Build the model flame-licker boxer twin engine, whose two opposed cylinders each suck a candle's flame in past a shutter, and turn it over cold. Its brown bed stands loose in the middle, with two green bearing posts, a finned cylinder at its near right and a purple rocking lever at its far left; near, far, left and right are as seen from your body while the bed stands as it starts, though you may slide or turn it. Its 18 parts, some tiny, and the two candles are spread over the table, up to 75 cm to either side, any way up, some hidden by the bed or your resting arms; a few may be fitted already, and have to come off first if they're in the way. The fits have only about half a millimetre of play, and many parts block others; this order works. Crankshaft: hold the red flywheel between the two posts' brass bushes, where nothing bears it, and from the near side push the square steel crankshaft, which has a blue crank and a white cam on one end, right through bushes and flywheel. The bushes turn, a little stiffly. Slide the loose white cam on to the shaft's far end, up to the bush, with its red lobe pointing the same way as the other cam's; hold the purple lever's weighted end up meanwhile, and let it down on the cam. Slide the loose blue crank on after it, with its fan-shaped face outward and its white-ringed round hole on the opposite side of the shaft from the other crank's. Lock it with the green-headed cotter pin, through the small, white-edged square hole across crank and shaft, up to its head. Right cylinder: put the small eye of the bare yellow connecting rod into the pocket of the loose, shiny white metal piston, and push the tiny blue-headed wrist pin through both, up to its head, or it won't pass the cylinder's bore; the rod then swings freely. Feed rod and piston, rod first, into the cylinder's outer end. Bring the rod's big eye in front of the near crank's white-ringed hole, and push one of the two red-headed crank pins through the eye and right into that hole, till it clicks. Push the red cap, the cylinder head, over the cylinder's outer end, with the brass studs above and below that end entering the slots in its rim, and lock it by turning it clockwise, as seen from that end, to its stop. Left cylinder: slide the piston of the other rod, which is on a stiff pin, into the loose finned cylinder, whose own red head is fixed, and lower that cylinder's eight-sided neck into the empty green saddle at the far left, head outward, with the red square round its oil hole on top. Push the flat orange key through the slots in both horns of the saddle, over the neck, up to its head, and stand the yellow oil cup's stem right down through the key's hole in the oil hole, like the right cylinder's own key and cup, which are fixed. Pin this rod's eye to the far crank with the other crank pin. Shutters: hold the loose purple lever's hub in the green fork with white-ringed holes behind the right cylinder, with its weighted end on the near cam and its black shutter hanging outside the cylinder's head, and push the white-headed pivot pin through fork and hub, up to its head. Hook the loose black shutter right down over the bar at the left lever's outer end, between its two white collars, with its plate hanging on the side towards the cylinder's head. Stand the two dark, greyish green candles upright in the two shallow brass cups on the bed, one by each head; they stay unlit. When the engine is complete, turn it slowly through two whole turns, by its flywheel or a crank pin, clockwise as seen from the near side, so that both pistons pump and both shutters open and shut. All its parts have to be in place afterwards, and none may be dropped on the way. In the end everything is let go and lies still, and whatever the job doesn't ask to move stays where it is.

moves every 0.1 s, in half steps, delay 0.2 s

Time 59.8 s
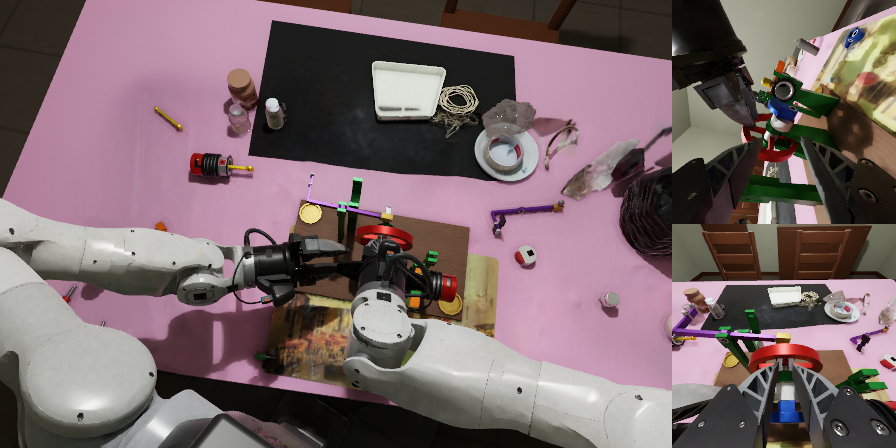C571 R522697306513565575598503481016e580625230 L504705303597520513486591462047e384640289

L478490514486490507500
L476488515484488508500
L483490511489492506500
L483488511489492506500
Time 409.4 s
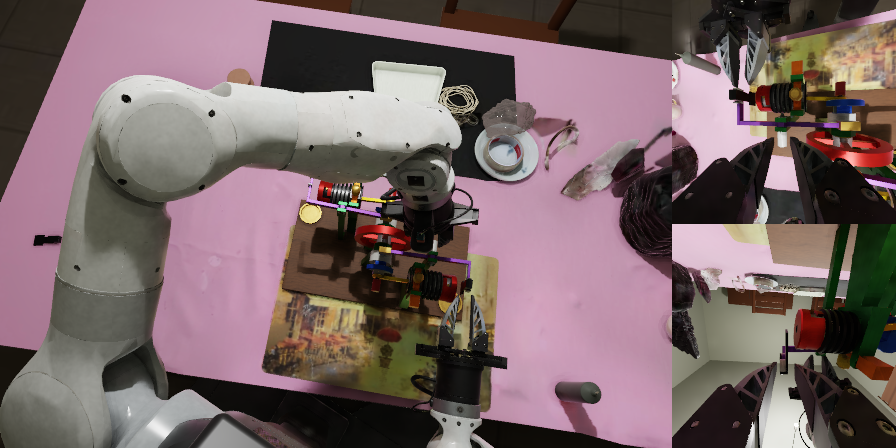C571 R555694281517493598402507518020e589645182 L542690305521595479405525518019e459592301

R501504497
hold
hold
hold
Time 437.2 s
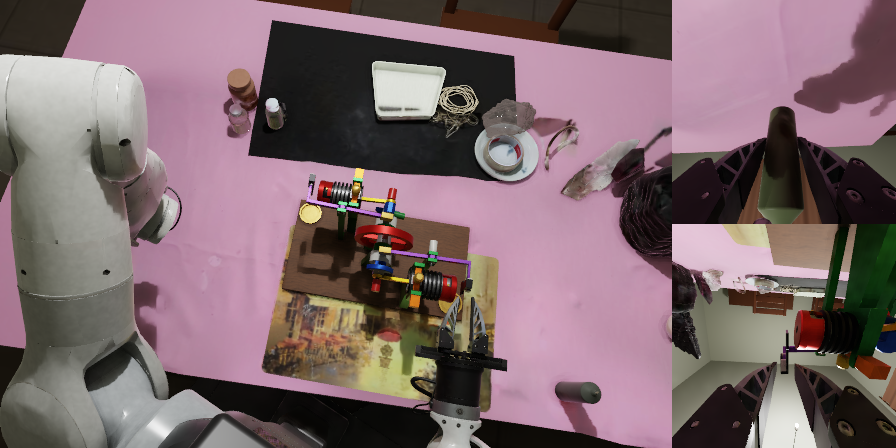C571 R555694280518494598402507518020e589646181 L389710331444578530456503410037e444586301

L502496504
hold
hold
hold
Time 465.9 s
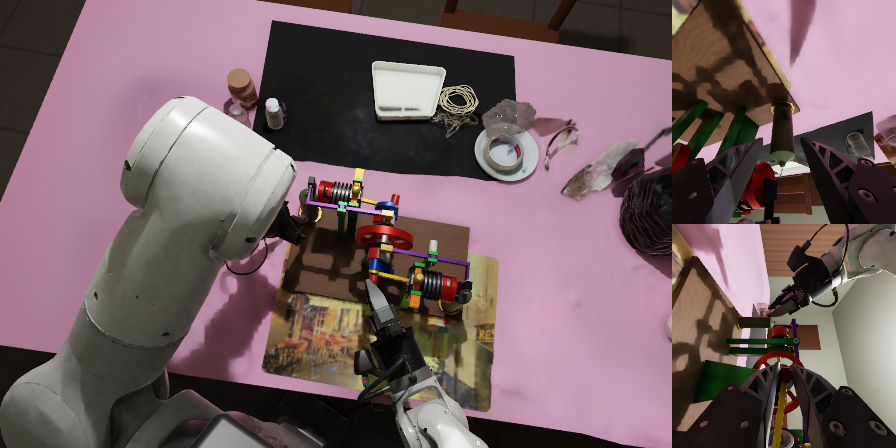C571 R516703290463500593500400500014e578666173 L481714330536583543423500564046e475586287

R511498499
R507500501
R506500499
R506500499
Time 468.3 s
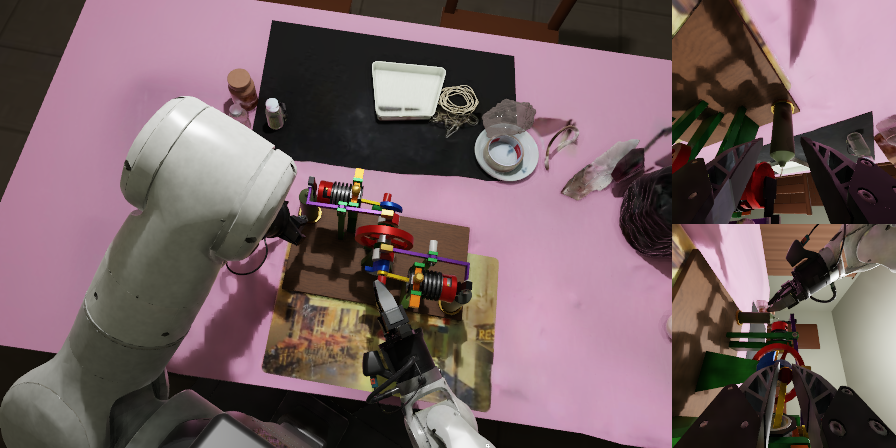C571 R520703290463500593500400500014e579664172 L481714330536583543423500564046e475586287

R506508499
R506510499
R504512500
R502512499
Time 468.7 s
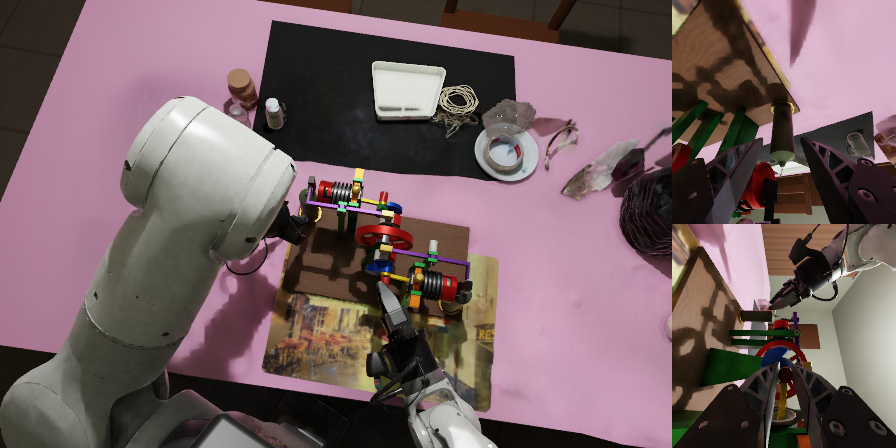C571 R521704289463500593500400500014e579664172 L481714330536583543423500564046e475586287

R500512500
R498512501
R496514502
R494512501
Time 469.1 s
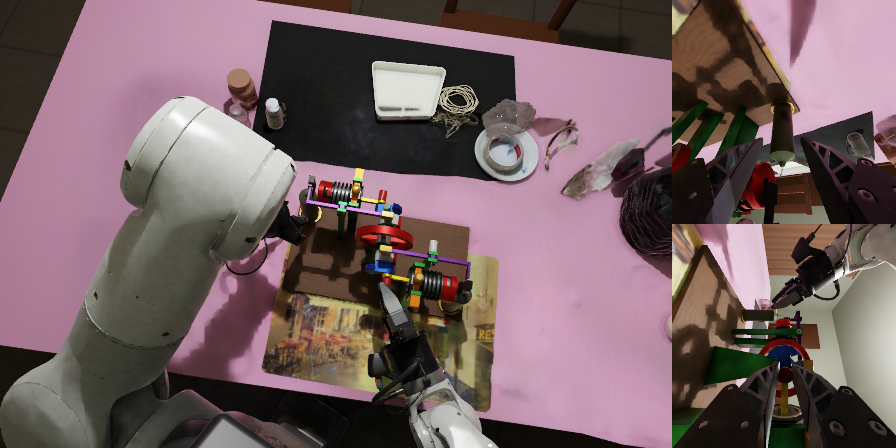C571 R522706289463500593500400500014e579665172 L481714330536583543423500564046e475586287

R494510501
R492510502
R490510503
R488510502
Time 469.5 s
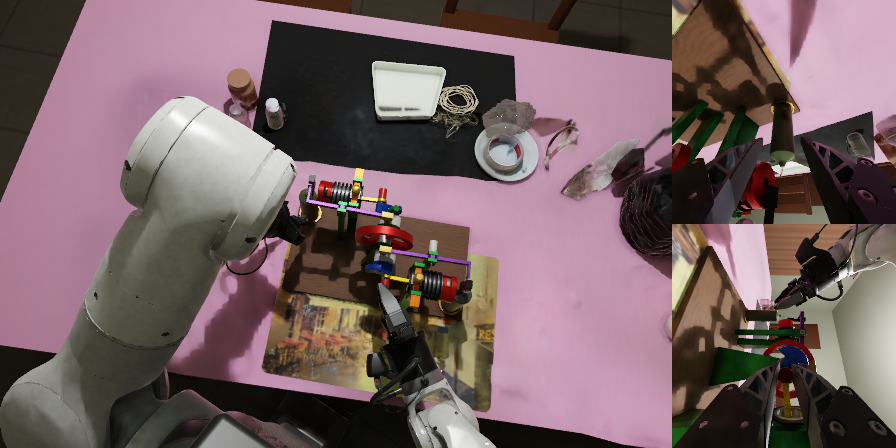C571 R521708289463500593500400500014e578666173 L481714330536583543423500564046e475586287

R488508502
R488506502
R486504503
R486502503
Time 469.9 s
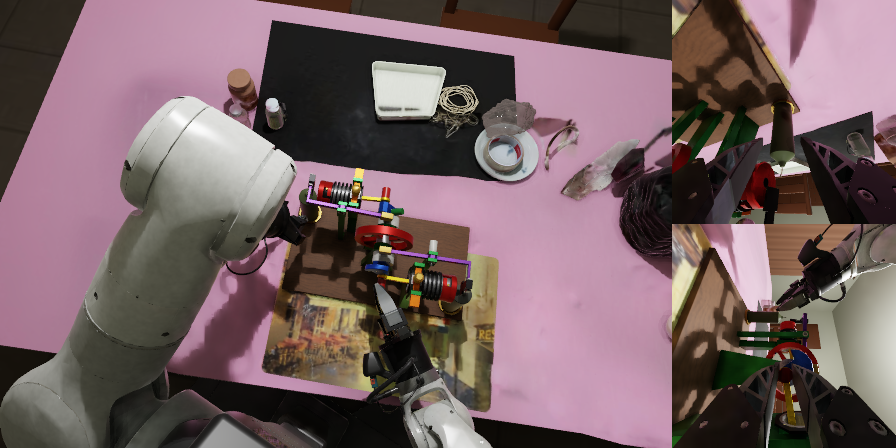C571 R520709290464500593500400500014e578667173 L481714330536583543423500564046e475586287

R484502504
R484498504
R484496504
R486494503
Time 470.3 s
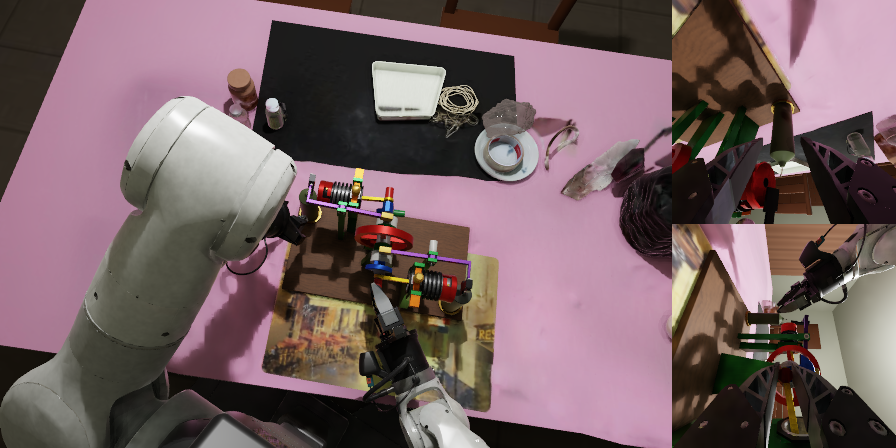C571 R518710290464500593500400500014e577668174 L481714330536583543423500564046e475586287

R484492504
R484490504
R484488504
R486486503
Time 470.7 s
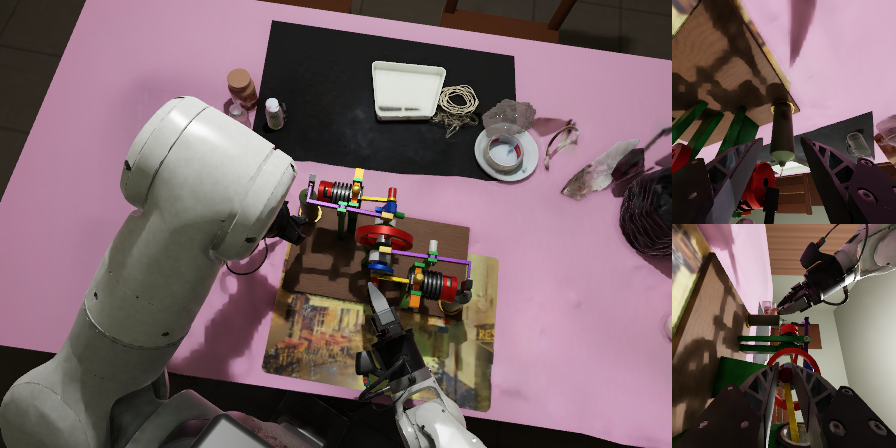C571 R517709290464501593499400501014e577668174 L481714330536583543423500564046e475586287

R488484502
R489482501
R490480503
R494480501
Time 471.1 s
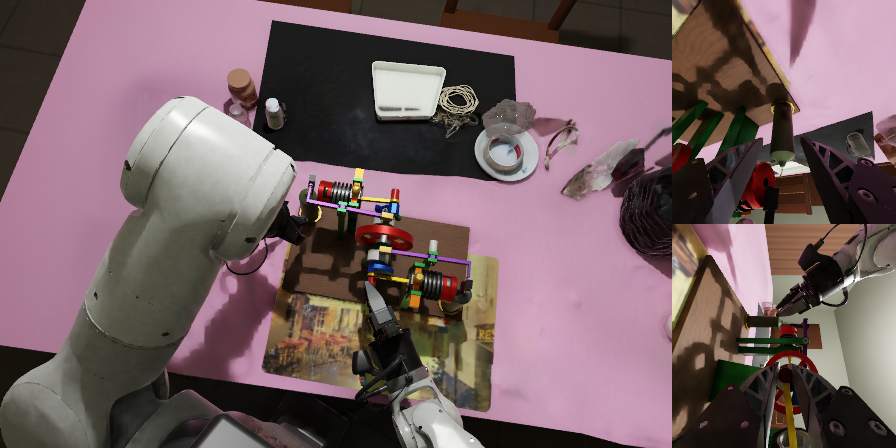C571 R516708290464501593500400501014e577668174 L481714330536583543423500564046e475586287

R496480502
R499480503
R503482501
R503488501
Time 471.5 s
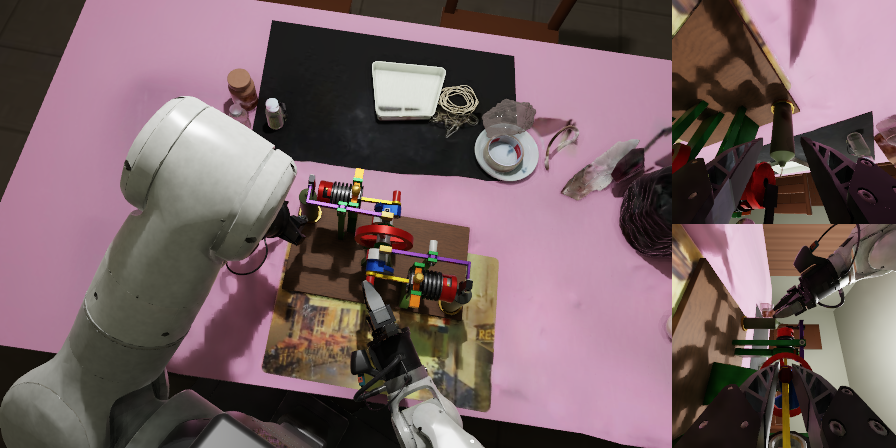C571 R515706290463501593500400501014e577668174 L481714330536583543423500564046e475586287

R501494502
hold
hold
R503494501
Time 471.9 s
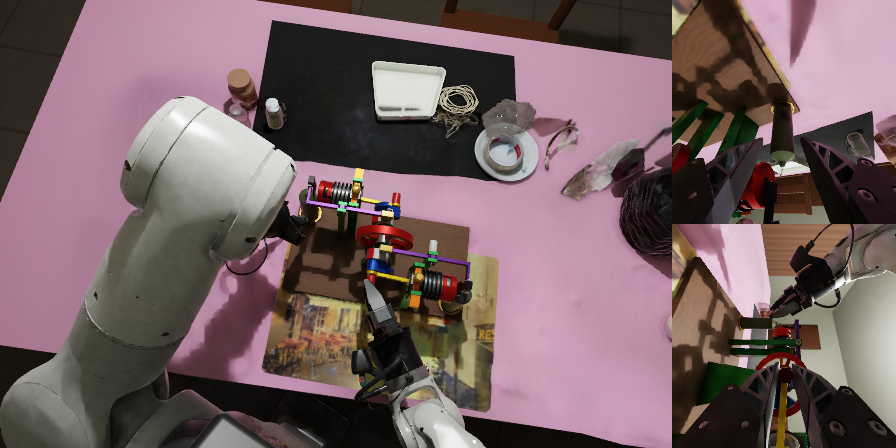C571 R515704291463500593500400500014e578667174 L481714330536583543423500564046e475586287

R504490500
R509490500
R509492500
R511494499
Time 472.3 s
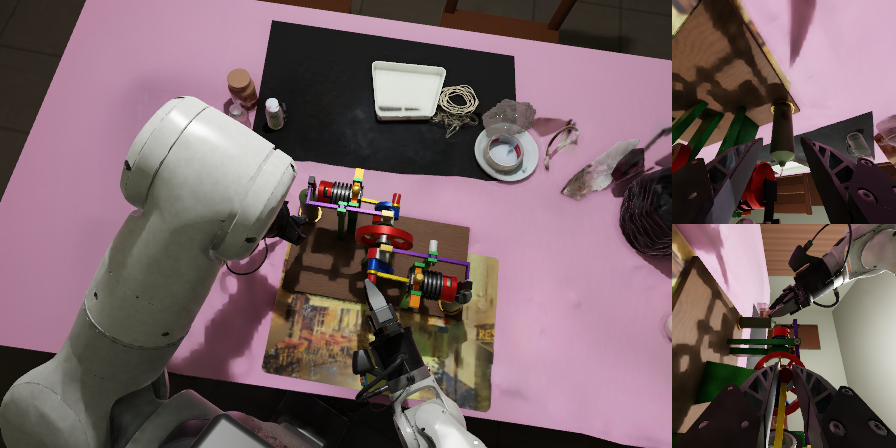C571 R516703290463500593500400500014e578666173 L481714330536583543423500564046e475586287

R512496498
R512498498
R511500499
R511502499
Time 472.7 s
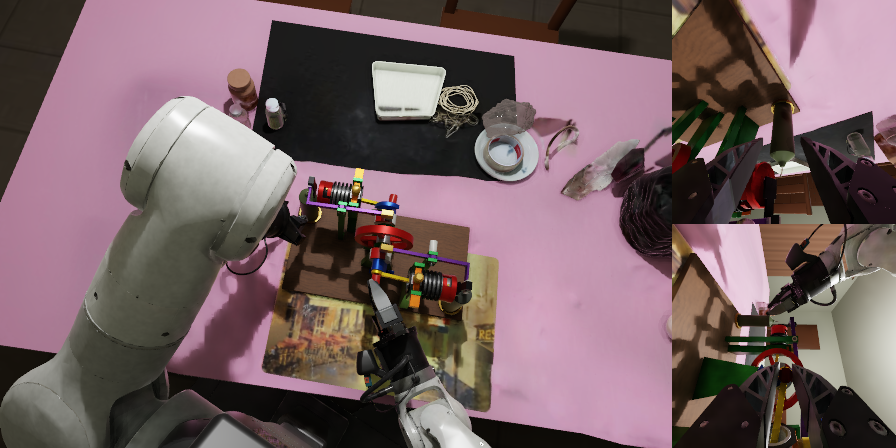C571 R517702290463500593500400500014e579665173 L481714330536583543423500564046e475586287

R511502499
R512506498
R511506499
R511508499
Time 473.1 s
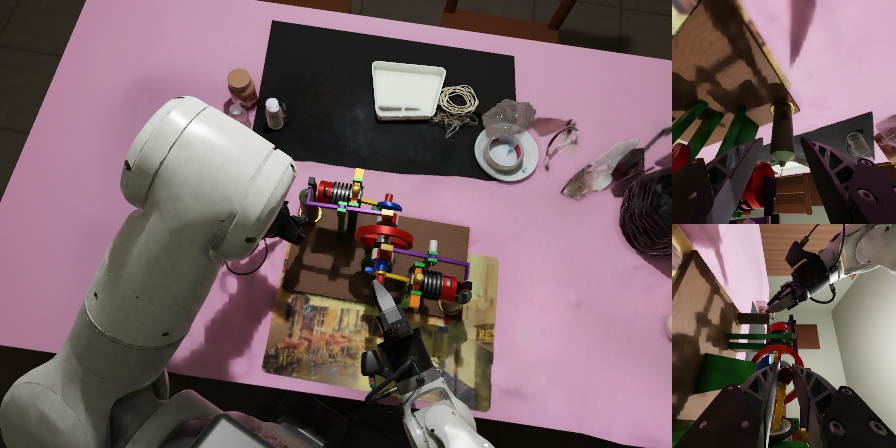C571 R519702290463500593500400500014e579664172 L481714330536583543423500564046e475586287

R509510500
R508512498
R506512499
R504514500
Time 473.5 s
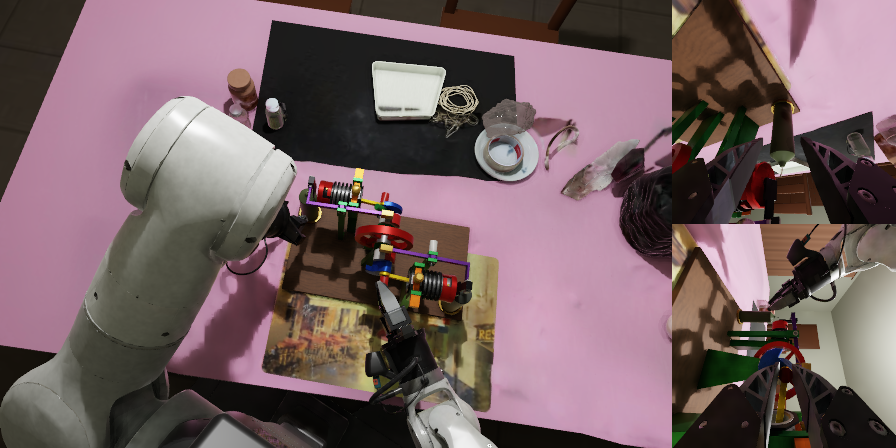C571 R521704289463500593500400500014e579664172 L481714330536583543423500564046e475586287

R503512501
R500512500
R500512500
R498514501
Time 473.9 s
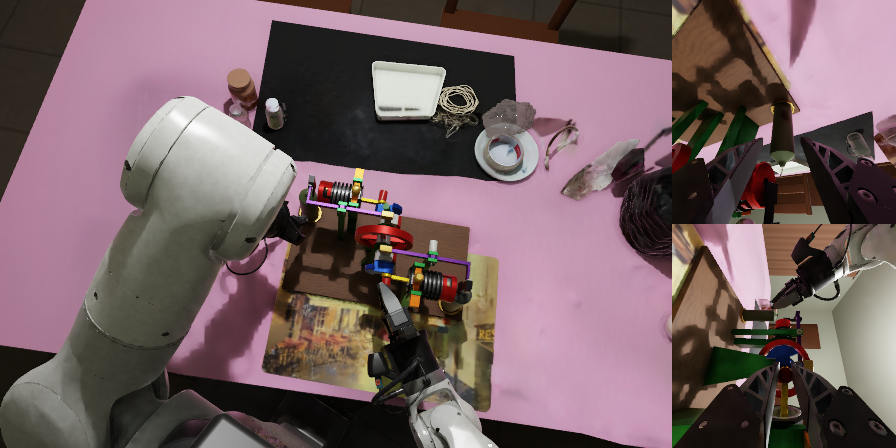C571 R522705289463500593500400500014e579664172 L481714330536583543423500564046e475586287

R496514502
R494512501
R492512502
R490510503
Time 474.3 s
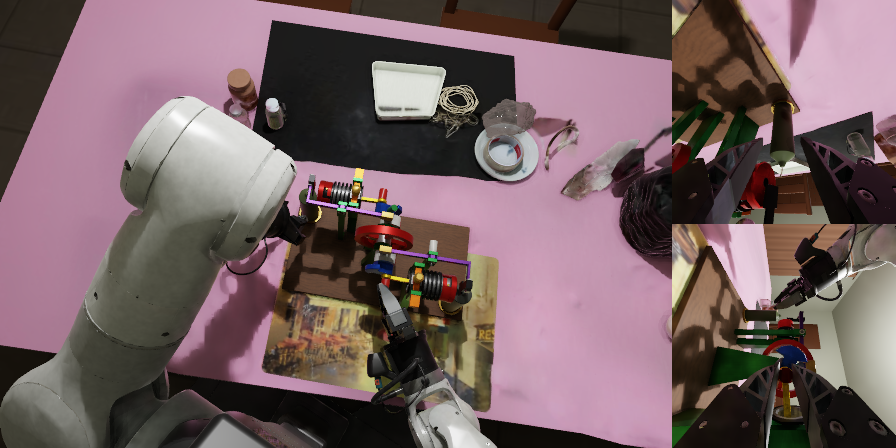C571 R522708289463500593500400500014e578665172 L481714330536583543423500564046e475586287

R490510503
R489508501
R488506502
R486504503
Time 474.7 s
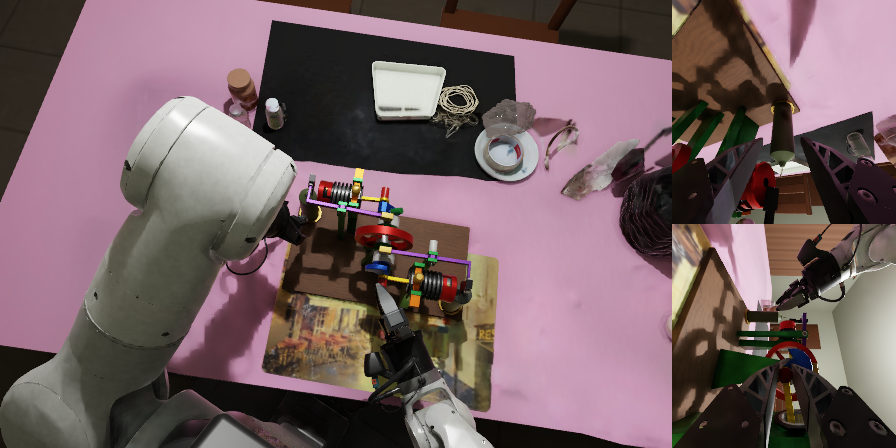C571 R520709290463500593500400500014e578667173 L481714330536583543423500564046e475586287

R484504504
R484502504
R486500503
R486498503
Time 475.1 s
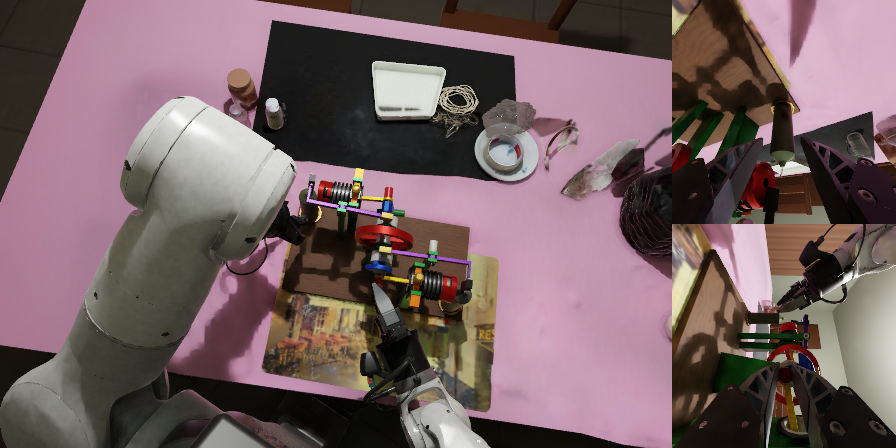C571 R518710290463500593500400500014e577668174 L481714330536583543423500564046e475586287

R484496504
R484494504
R486492503
R488492502
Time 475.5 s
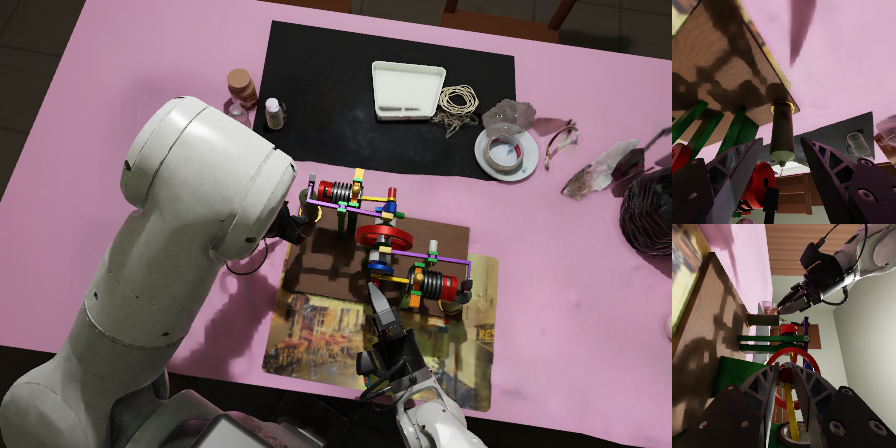C571 R517710290464500593500400500014e577668174 L481714330536583543423500564046e475586287

R490494503
R492494502
R492494502
R492496502
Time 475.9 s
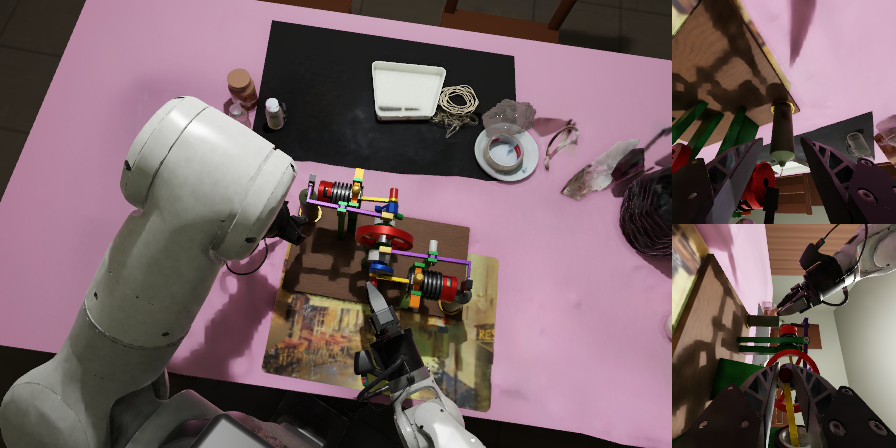C571 R516709290464501593499400501014e577669174 L481714330536583543423500564046e475586287

R492496502
R492496502
R494496501
R494496501
R494496501
R494496501
R494496501
R494496501
R496498500
R498500501
R498500501501500502514
R496498500501500502510
R496498500501500502507
R489500497
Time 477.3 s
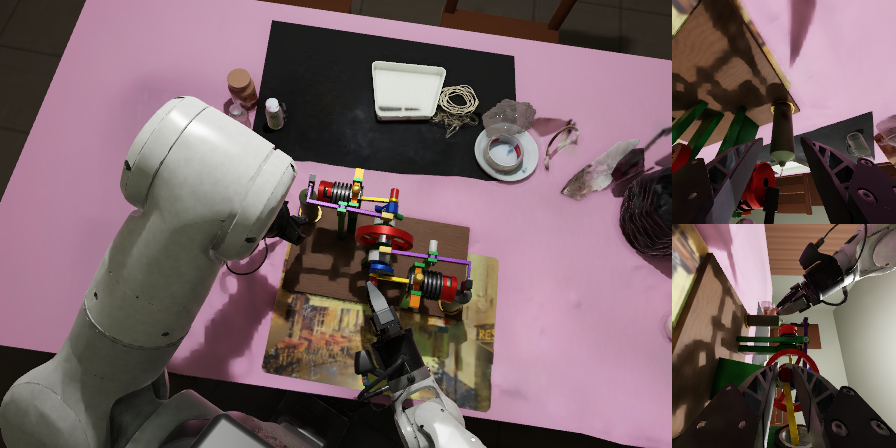C571 R517709291464500593500400500020e577669174 L481714330536583543423500564046e475586287

R489502497
R489502497
R492500493
R494500489
R503500467
R510502445
R517498437
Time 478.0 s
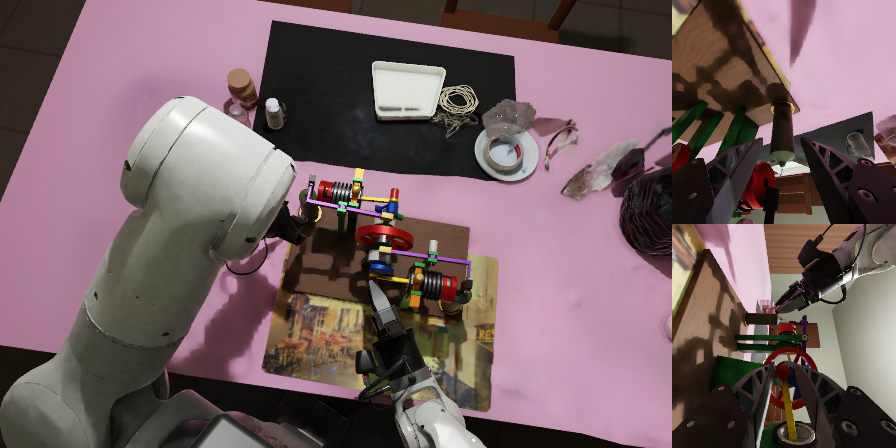C571 R518708290465499594500400499023e577668173 L481714330536583543423500564046e475586287

R521488441
R523476449
R524468456
R526464459
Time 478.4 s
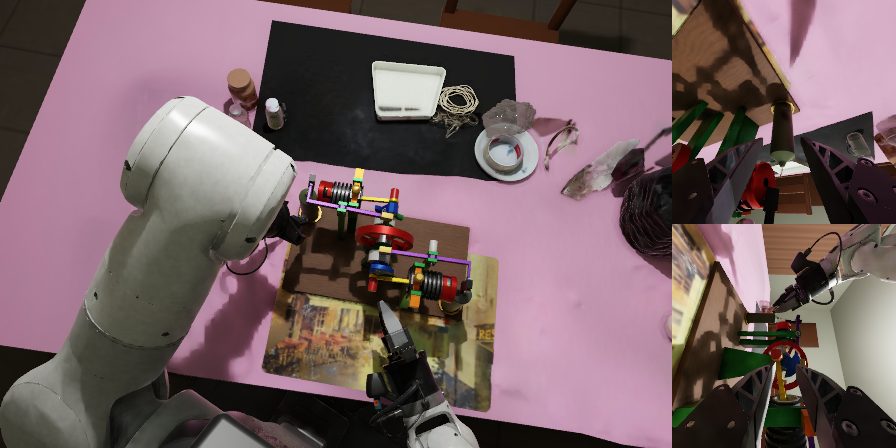C571 R522706280465499594500400499023e580660167 L481714330536583543423500564046e475586287

R527462461
R527462461
R526462459
R515480472
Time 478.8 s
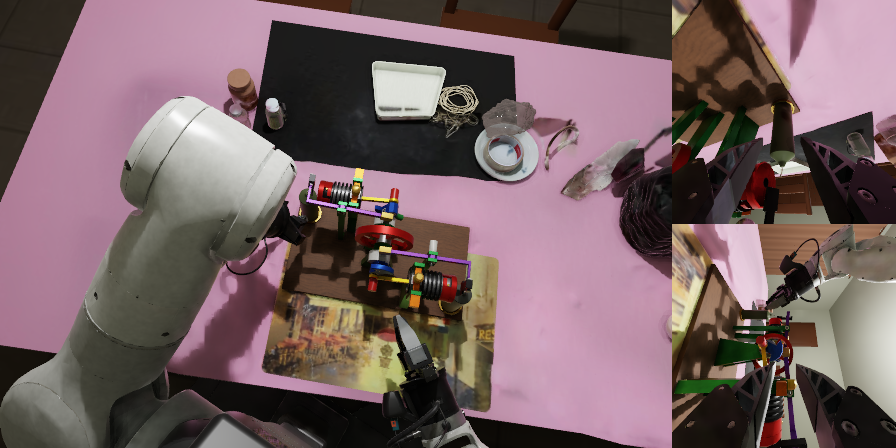C571 R528698273465499593500400499023e582649161 L481714330536583543423500564046e475586287

R502496487
R494502497
R492500497
R491502496
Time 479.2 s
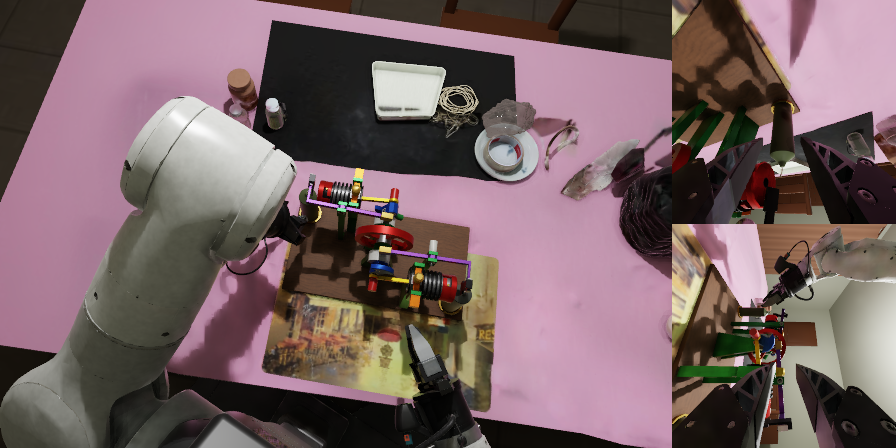C571 R532694269465500594500400500023e583642158 L481714330536583543423500564046e475586287

R491502496
R491502496
R492502497
R492502497
R494500497
R494500497
R494500497
R494502497
R494502497
R496500497
R497500499
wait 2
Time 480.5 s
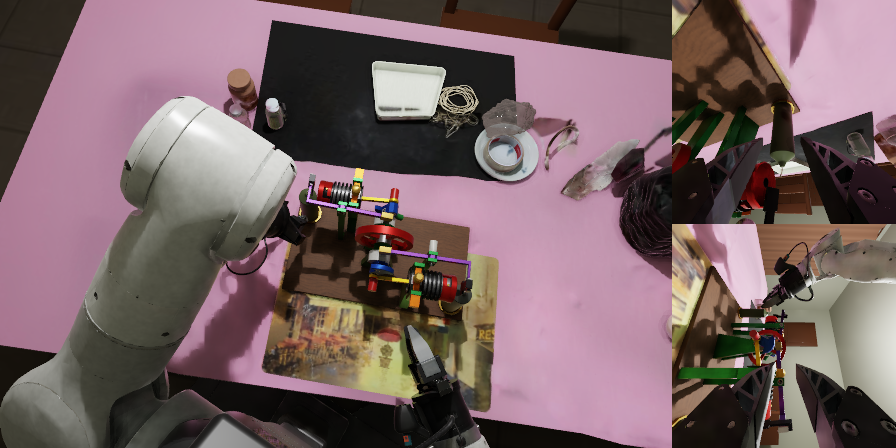C571 R531694269464500593500400500023e583642158 L481714330536583543423500564046e475586287

hold
hold
hold
hold
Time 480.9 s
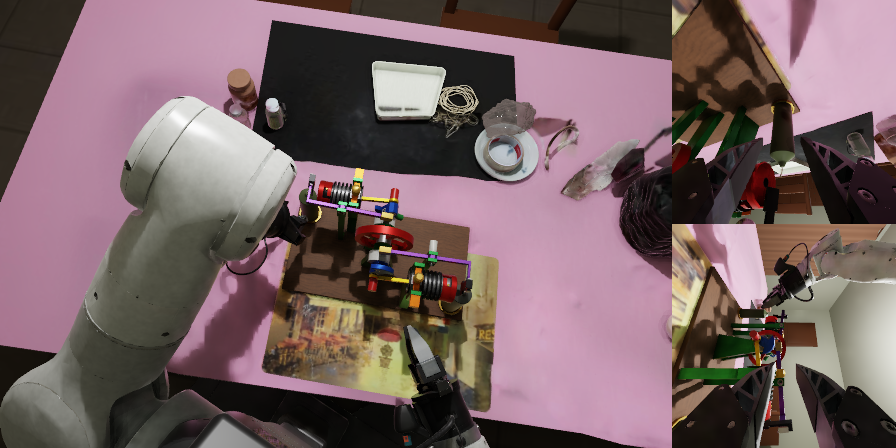C571 R531694269464500593500400500023e583642158 L481714330536583543423500564046e475586287

hold
hold
hold
hold
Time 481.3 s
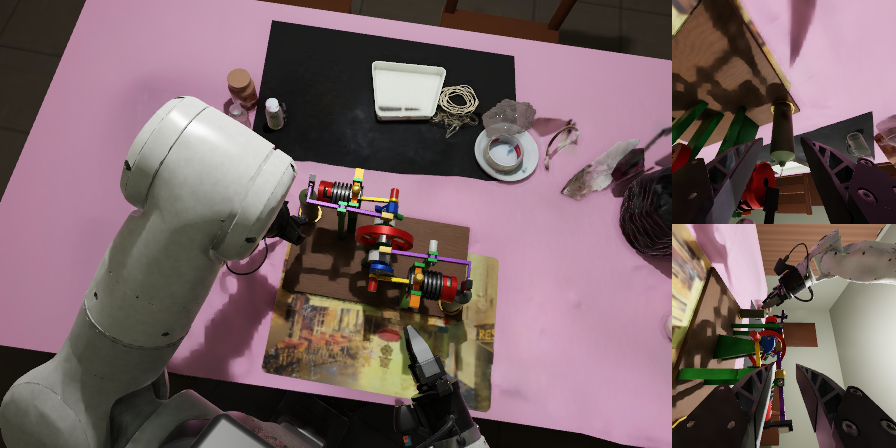C571 R531694269464500593500400500023e583642158 L481714330536583543423500564046e475586287

hold
hold
hold
hold
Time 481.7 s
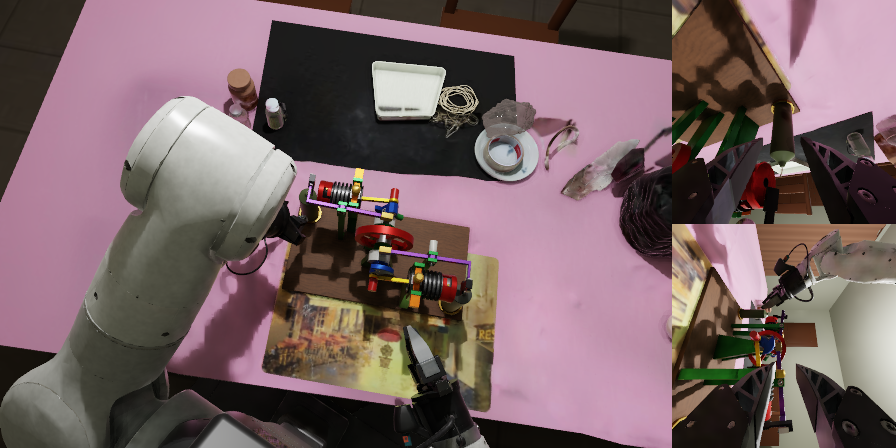C571 R531694269464500593500400500023e583642158 L481714330536583543423500564046e475586287

done
